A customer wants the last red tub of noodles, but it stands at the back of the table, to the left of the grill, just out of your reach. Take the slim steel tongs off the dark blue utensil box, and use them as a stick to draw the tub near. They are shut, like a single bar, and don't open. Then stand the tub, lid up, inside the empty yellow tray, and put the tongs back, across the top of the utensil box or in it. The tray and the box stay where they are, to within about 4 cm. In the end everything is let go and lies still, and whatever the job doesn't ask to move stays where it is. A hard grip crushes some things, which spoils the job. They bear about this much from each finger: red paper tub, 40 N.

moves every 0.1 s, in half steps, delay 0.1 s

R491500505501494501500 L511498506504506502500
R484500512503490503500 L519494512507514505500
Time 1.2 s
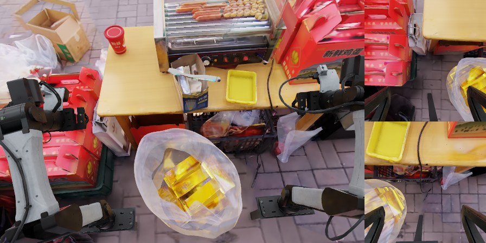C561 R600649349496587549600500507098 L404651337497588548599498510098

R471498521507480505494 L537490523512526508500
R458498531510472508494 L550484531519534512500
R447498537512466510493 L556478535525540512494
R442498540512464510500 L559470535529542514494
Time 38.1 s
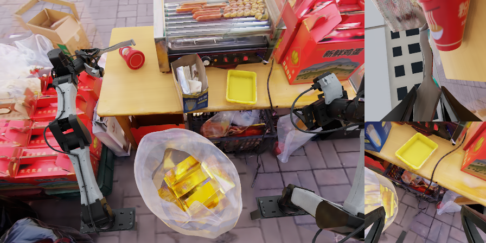C561 R595644345475573564588489546097 L398674441557513581481598497031

L480478529498456504490
L473478533500452506490
L460478534503448506490
L449476533503444506490
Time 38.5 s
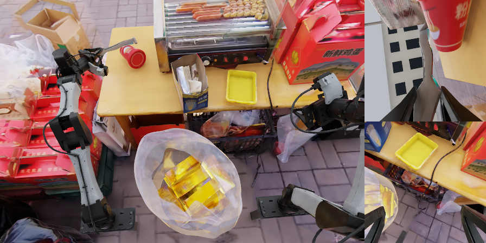C561 R595644345475573564588489546097 L401675443551515585481598494031

L448472529503450506490
L452468522503458506490
L457466515503464503490
L460466512503470503490
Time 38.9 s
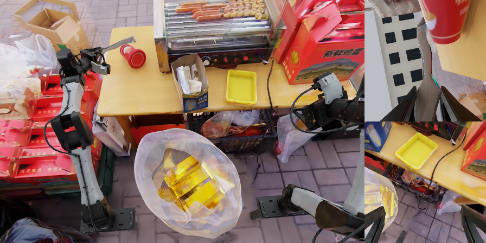C561 R595644345475573564588489546097 L399676445541516590480598491031

L463466510503472503490
L466464507503474503490
L467462508504474502490
L469464507504478502490
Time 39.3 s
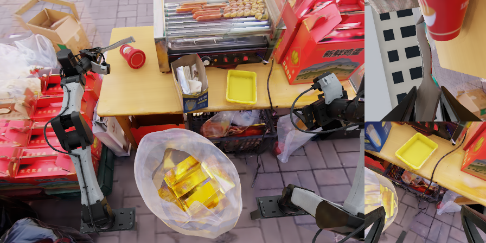C561 R595644345475573564588489546097 L398677446538517591480597490031

L471462504504480502490
L476462503506484503490
L480462502507488502490
L490462501508494503490
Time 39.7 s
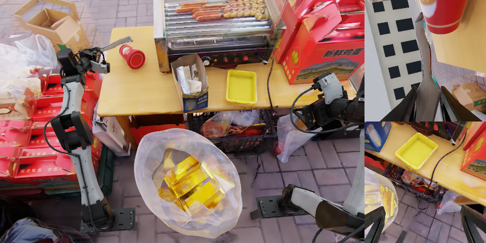C561 R595644345475573564588489546097 L395678447530520593481597485031

L497456500513500502490
L503452500514504503490
L504452499514504503490
L507454499513504502490
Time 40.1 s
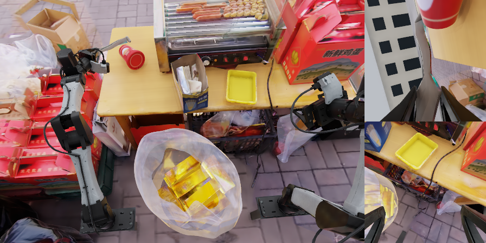C561 R595644345475573564588489546097 L393678447527522594481597483031

L506458500513504502490
L506468500511504501490
L506480500508504500490
L506492500506504500490
